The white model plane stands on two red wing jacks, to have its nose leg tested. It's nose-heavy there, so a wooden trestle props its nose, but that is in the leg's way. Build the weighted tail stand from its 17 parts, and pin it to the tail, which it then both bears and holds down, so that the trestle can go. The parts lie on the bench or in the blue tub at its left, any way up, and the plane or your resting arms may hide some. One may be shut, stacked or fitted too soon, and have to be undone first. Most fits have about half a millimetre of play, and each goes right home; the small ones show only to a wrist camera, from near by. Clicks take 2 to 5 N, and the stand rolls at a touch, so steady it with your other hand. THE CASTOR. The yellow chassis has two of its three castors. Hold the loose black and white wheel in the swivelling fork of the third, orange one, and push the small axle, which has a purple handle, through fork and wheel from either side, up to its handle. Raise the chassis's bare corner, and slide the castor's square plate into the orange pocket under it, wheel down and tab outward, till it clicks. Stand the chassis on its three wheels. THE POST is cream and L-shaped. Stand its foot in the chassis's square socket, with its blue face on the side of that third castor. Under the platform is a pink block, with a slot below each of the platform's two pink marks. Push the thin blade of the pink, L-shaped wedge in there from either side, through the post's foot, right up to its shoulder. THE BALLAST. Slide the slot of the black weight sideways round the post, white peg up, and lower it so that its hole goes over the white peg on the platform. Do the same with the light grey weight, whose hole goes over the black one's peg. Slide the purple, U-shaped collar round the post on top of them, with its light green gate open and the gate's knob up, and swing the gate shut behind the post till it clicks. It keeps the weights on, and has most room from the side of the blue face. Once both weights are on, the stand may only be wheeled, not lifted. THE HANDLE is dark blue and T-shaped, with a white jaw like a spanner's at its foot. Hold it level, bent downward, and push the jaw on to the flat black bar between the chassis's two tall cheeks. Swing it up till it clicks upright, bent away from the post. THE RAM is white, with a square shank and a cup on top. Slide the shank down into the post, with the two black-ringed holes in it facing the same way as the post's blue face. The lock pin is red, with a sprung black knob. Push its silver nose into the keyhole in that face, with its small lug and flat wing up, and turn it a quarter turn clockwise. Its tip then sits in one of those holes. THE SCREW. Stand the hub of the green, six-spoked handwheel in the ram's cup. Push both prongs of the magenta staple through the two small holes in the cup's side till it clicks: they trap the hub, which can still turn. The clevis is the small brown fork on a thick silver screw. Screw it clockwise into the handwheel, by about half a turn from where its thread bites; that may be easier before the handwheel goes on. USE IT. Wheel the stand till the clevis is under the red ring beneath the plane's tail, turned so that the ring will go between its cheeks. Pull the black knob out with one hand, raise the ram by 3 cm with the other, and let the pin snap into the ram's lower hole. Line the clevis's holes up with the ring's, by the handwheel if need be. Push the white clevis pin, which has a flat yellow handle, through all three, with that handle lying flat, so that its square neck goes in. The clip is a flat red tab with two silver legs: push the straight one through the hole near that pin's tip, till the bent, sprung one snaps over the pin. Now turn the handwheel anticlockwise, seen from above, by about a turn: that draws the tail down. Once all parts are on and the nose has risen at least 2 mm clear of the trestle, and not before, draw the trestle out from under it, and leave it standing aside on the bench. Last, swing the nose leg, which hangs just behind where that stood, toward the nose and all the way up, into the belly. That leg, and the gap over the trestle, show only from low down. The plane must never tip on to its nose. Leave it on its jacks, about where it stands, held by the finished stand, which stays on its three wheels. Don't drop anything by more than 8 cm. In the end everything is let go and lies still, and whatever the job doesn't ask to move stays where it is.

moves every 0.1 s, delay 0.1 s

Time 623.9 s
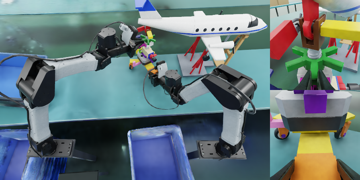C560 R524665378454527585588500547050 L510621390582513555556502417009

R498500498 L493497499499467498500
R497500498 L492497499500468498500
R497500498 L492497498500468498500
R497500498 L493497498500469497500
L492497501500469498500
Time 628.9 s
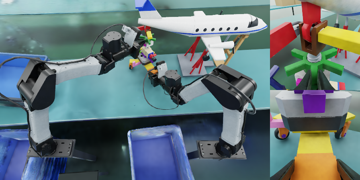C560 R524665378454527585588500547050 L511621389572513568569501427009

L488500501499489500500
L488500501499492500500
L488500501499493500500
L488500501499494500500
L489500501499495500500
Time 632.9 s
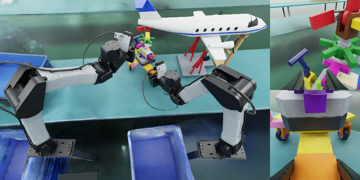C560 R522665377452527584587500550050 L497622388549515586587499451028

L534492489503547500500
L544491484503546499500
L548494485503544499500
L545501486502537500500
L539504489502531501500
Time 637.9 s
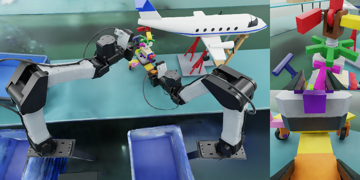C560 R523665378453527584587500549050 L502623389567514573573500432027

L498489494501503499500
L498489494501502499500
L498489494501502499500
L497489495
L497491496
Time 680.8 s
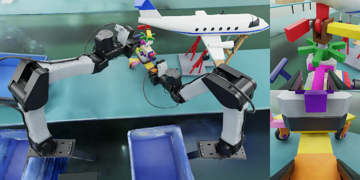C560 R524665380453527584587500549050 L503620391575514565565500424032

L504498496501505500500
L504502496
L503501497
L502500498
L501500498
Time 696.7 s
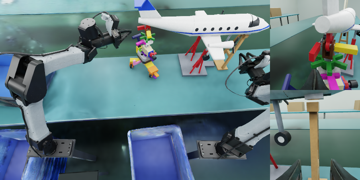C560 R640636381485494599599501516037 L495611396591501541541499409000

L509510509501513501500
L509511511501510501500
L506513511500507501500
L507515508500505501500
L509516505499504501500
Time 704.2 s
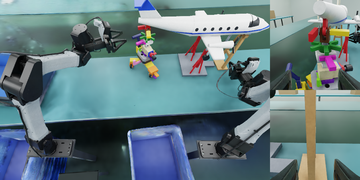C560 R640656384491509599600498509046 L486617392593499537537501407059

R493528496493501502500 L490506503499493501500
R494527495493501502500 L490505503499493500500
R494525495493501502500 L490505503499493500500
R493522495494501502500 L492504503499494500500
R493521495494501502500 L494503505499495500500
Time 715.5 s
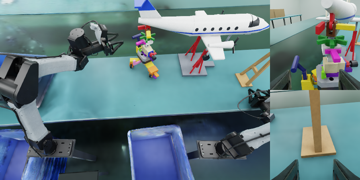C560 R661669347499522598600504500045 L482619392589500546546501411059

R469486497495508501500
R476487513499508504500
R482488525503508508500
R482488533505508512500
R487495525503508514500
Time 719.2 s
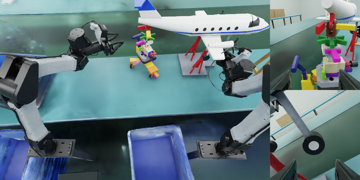C560 R618638393505497600588548496049 L482619392589500546546501411059

R506517522497501500500
R510519519496502500500
R514518512496502498500
R518516506496502496500
R520516502496501494500
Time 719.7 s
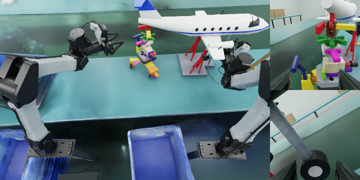C560 R620636401506496600588548497049 L482619392589500546546501411059

R523517501495501492500
R522517501495500490500
R522516501495500490500
R526515500495501490500
R527513500496502490500
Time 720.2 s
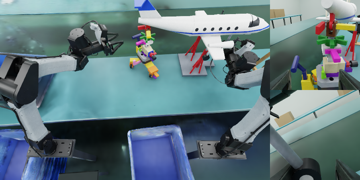C560 R625636402505497600592540497049 L482619392589500546546501411059

R527511500496502490500
R528509500496502490500
R528507500496503490500
R528505499497503489500
R527502498497503489500
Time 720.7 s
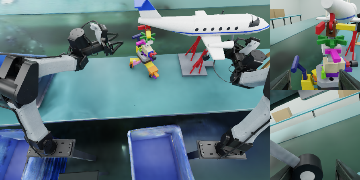C560 R631635402504498600595530497049 L482619392589500546546501411059

R527500498498503489500
R527496497498503490500
R527494497498504490500
R528491496499505489500
R529489496499505489500
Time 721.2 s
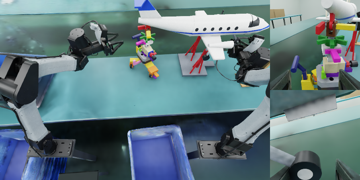C560 R635633403502500600598520499049 L482619392589500546546501411059

R528487496500505489500
R528484496500506489500
R527483496500506489500
R527480496501506489500
R526480496502505490500
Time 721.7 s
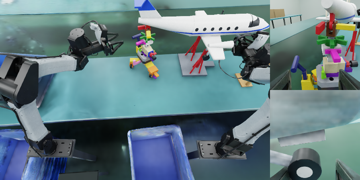C560 R639629403501502600600509499049 L482619392589500546546501411059

R524481495502505491500
R522483495502505492500
R521483495502506492500
R521482495502506492500
R521480495503506493500
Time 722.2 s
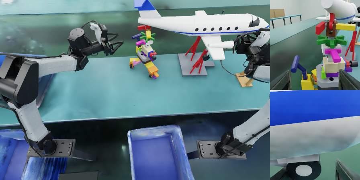C560 R640625403501503600600502499049 L482619392589500546546501411059

R521482495503505494500
R520484495503505495500
R519486495503505496500
R519487495503505497500
R519488495503505497500
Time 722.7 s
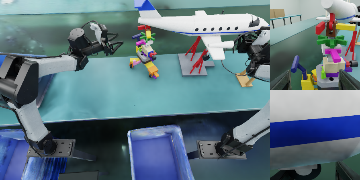C560 R641624403501503600600498499049 L482619392589500546546501411059

R519488495503505497500
R518495495503506497500
R517504495502506498500
R514513490502506499500
R512519485502506500500
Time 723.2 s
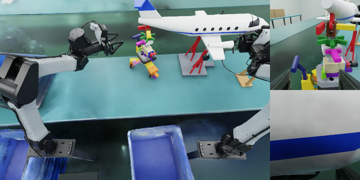C560 R641622403501500600600495499050 L482619392589500546546501411059

R509526477500506502500
R506534471497505503500
R503538468495505504500
R492536473495501504500
R481533480495497504500
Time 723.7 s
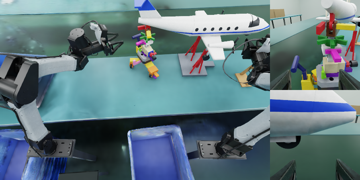C560 R647624393509494599599492490050 L482619392589500546546501411059

R480533485494496505500
R481531487494496505500
R482529489494495505500
R482527490495495504500
R483526490495495504500
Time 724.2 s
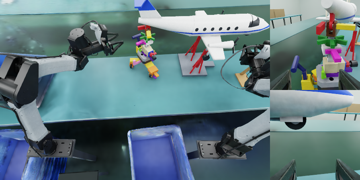C560 R645628388510495599599492489050 L482619392589500546546501411059

R481527491495495504500
R481527491495495504500
R481526493495494504500
R482525495494494505500
R483523496495494504500
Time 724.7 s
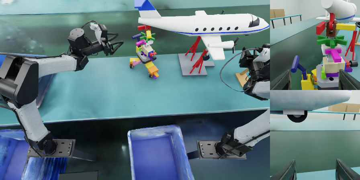C560 R645630385511495599599492488050 L482619392589500546546501411059

R483522496495494504500
R483523497494495505500
R482523497494494505500
R484518499496495504500
R488512500497496502500
R491508501498497501500
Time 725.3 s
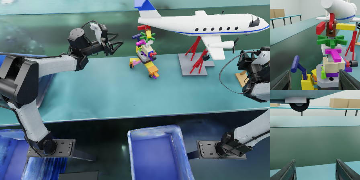C560 R643634384510498599599495490050 L482619392589500546546501411059

R493505502
R496504501
R499504501
R500504501
R500503501
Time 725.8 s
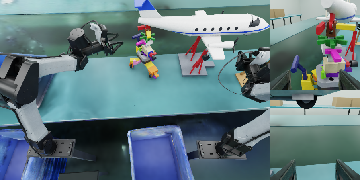C560 R641635384507499600600495493050 L482619392589500546546501411059

R500503500
R501503500
R501503500
R501503500
R501503500
R501502500
R501502500
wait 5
R503496510500500501500
R505491520499499503500
R508480530
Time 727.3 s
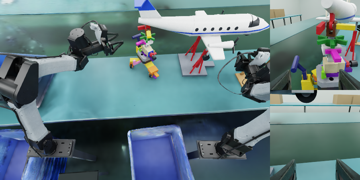C560 R641637385507503600600497493050 L482619392589500546546501411059

R510466534505500501500
R509464531506501501500
R509469529505501501500
R507471526504501501500
R506471524505501500500
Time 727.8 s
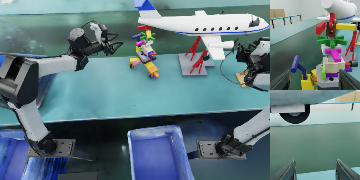C560 R644632396505504600600499495050 L482619392589500546546501411059

R504472517505501500500
R504475511504501500500
R504478507504502500500
R503475505505501499500
R503473505505501499500
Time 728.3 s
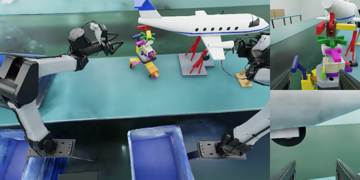C560 R644629400506505600600500494050 L482619392589500546546501411059

R502471504505501499500
R502467504506501499500
R502464503506501499500
R502461503507501498500
R501458502508501498500
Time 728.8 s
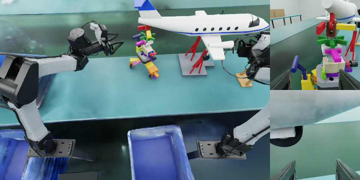C560 R645630400506508600600501494050 L482619392589500546546501411059

R501458502508501497500
R500459501508501497500
R500461501508501497500
R500462501508501497500
R501463501508501498500
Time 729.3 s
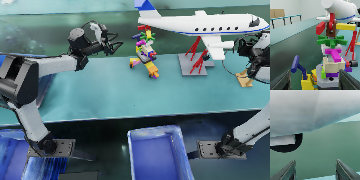C560 R645629401506508600600501494050 L482619392589500546546501411059

R501463501508501498500
R500468501507500498500
R500481501504500499500
R499487501503500499500
R500487501504500499500
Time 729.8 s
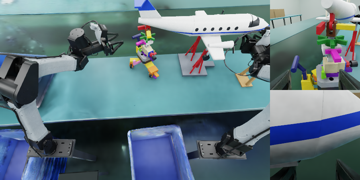C560 R645623401507504600600500493050 L482619392589500546546501411059

R500487501504500499500
R500488501503500499500
R500488501503500499500
R500488501503500499500
R500488501503500499500
R500489501503500499500
R500489501503500499500
R500489501503500499500
R500489501503500499500
R500490501
R500490501
R500491501
R500491500
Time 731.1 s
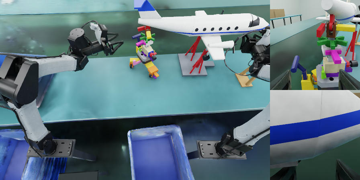C560 R645622401507503600600500493050 L482619392589500546546501411059

R500492500
R500493500
R500493500
R500493500
R500494500
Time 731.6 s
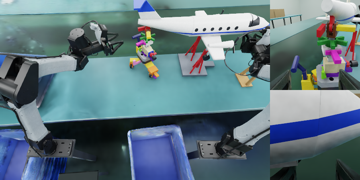C560 R645622401507503600600500493050 L482619392589500546546501411059

R500495500
R500495500
R500496500
R500497500
R500497500
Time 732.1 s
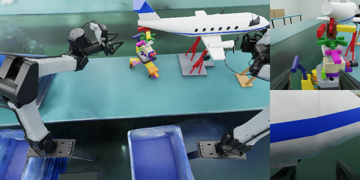C560 R645621401507502600600500493050 L482619392589500546546501411059

R499497500
R500497500
R500497500
R500498500
R500498500
R500497500
R500498500
R500498500
R500499500
R500501500
R500503499
R500505499
R500506499
R500508499
R500510499
R501511499
R501513499
R501515499
R501518499
R501522498
R501527494
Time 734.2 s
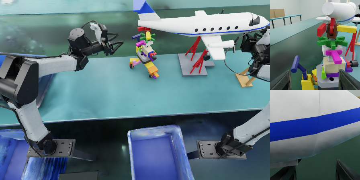C560 R645621402507500600600499493050 L482619392589500546546501411059

R501532490498501501500
R498537479497501500500
R495542471495500501500
R493548466493500501500
R493553465490500502500
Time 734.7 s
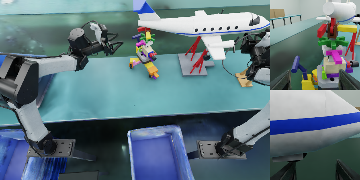C560 R644619399507490599600495493050 L482619392589500546546501411059

R494559467487499503500
R497566472484500504500
R498574479482500506500
R499578485480499507500
R499581489479499508500
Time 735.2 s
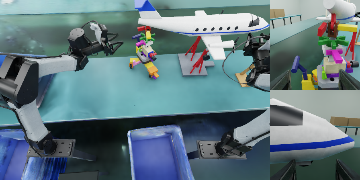C560 R642613391507481598599491491050 L482619392589500546546501411059

R499582490479499508500
R499582490479499508500
R500582489479499508500
R499582490479499508500
R499575492480500507500
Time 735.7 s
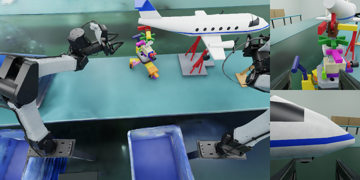C560 R642616390506483598599492492050 L482619392589500546546501411059

R498565490484500506500
R497548488489500503500
R497531488493500502500
R497520489496500500500
R496519489496500501500
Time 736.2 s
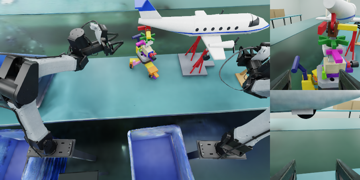C560 R642631388506497600600496493050 L482619392589500546546501411059

R497518488496500500500
R497516490497500500500
R498512492
R497511494
R498512494497501501500
